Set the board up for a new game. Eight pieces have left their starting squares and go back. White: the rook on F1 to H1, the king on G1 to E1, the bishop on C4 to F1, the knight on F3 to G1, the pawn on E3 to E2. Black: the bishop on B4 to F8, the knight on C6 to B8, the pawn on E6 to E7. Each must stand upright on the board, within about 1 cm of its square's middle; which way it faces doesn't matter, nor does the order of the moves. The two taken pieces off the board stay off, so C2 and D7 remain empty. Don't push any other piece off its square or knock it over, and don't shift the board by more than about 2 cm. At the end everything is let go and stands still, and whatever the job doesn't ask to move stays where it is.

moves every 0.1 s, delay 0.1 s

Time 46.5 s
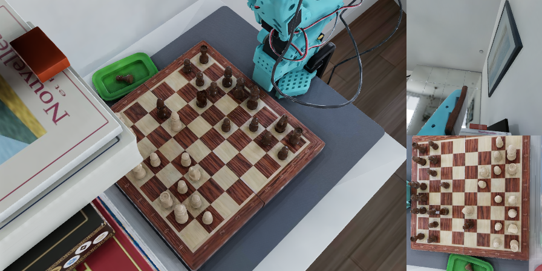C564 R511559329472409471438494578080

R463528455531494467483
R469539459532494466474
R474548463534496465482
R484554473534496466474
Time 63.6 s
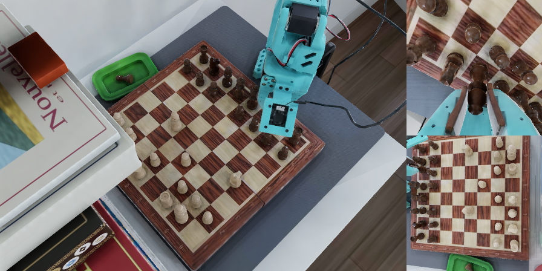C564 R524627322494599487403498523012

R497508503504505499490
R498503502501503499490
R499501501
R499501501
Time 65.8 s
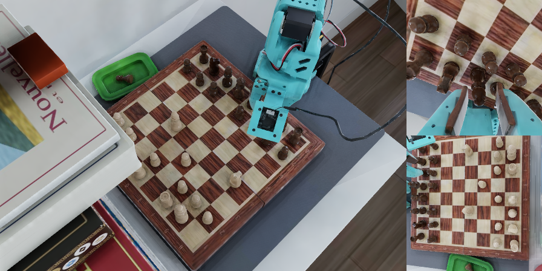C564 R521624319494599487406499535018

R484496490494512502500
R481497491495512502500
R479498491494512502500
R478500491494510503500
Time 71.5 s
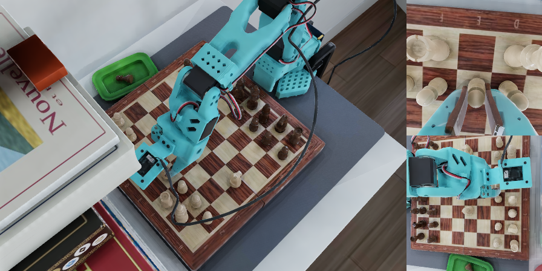C564 R484631299469589467427499568012

R505497496500496501500
R503494499501496501500
R503492499501495502500
R502490498500493504500
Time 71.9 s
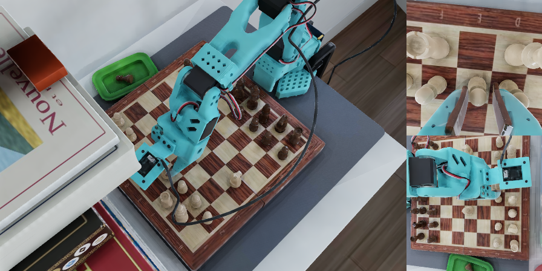C564 R484631300469590468425498567015

R501490496499492506500
R500491494499492506500
R501492492499491506500
R502492489498490507500
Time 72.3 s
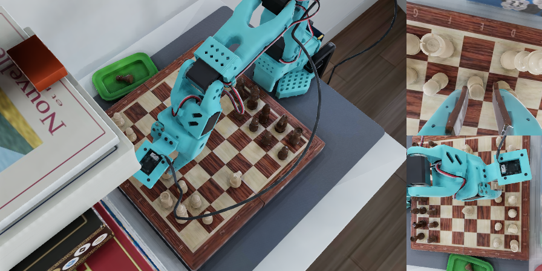C564 R484628299467588465420493559015

R502491487497490508500
R503493487497490508500
R504496487498490507500
R504497487498490507500
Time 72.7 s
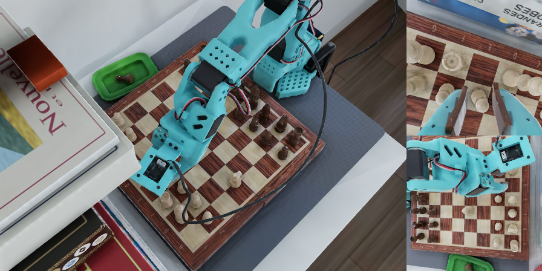C564 R484625295463583458414487549015

R504497487498491506504
R504498488498492506500
R504498488498492506500
R505499489499493504500
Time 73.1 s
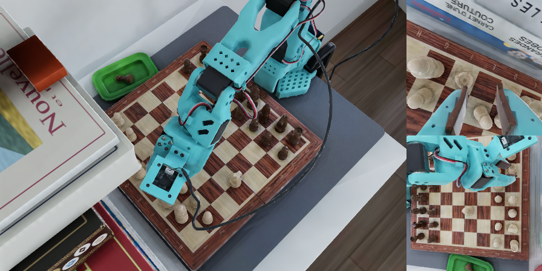C564 R484624290460576450411479540018

R504499491499494503500
R503499492499495503500
R503499494499497502500
R503498496
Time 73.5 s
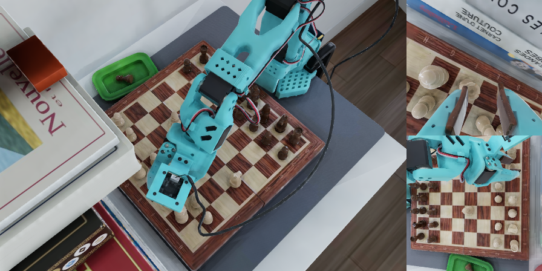C564 R484624288460575447410477536018

R503498497
R503499497
R503499497
R503498497
R503499498
R503499498
R503499498
R503499498
R503499497
R503498497
R502499498
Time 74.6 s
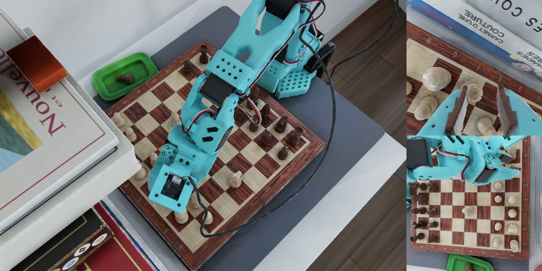C564 R485624287460575447409477536018

R502499498
R502498498
R502499498
hold
R501499499
R501499499
R502498498
R502504498
R502512499
R503513499
R503510499
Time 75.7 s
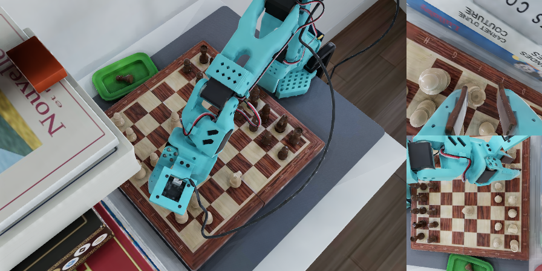C564 R485627287460574446410477536018

R501504499501499500482
R500501500501499500482
R501499499500499501487
R501500500500499500487
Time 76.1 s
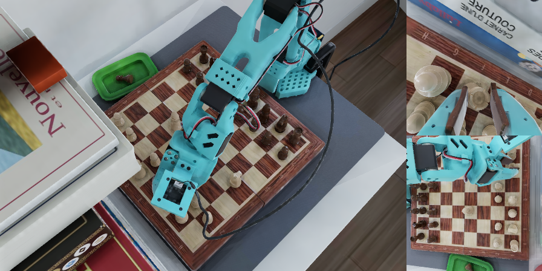C564 R485628287460574446409476535014

R501500499500499500487
R500499499
hold
R500488500500500501490
R499475499499500501490
R501462497498499502490
R504454495498498502490
R511461488499494501490
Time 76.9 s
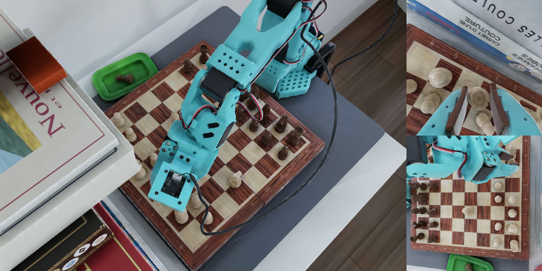C564 R485619287461575447409477535014

R517470480499491501490
R521492477500489501490
R522511476501488500490
R518527481501491500490
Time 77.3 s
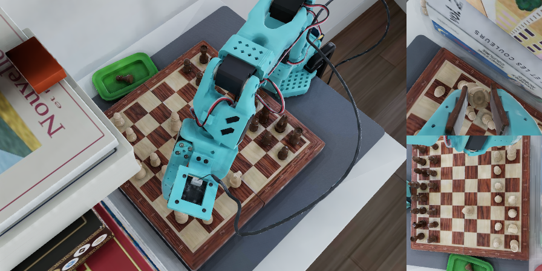C564 R492611280466574442406476524014

R514536486500493500490
R508534495502496499490
R503525500
R501512500
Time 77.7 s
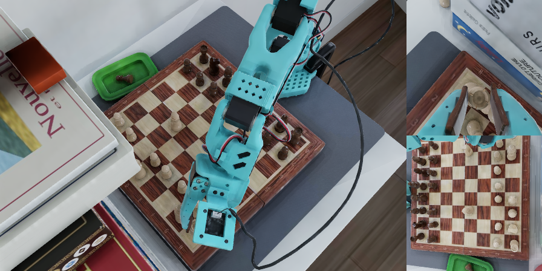C564 R496623275471574440404476517014

R501504500
hold
hold
R502504499
R503509498
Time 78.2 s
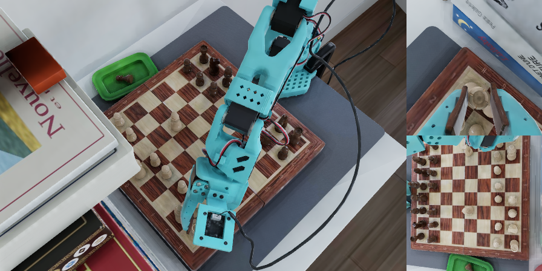C564 R496625275471574440404476517014

R502510500
R500507501
R500503500
hold
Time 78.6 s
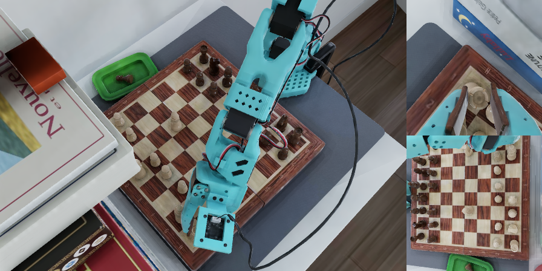C564 R496628275471574440404476517014

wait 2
R502498499499499500514
R504496498499498501500
R503487498
R503479498499499500493
